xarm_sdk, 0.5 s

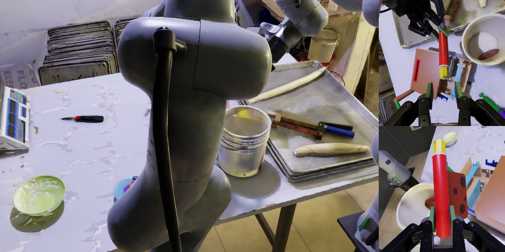R 516 -81 244, -33 80 -50, 92 15 -36, 27. L 509 49 355, 22 -37 -91, -92 23 -31, 42. Camera -482 407 966, 74 -22 -64, -29 -96 -1
right.set_servo_cartesian([516.0, -81.2, 243.8, -144.0, -51.6, 69.6])
right.set_gripper_position(261)
left.set_servo_cartesian([508.6, 49.1, 355.0, -161.1, -16.7, -109.5])
left.set_gripper_position(410)

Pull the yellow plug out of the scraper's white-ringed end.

right.set_servo_cartesian([517.7, -80.8, 243.4, -143.7, -51.7, 69.3])
right.set_gripper_position(5)
left.set_servo_cartesian([515.4, 36.2, 319.6, -161.2, -17.2, -109.9])
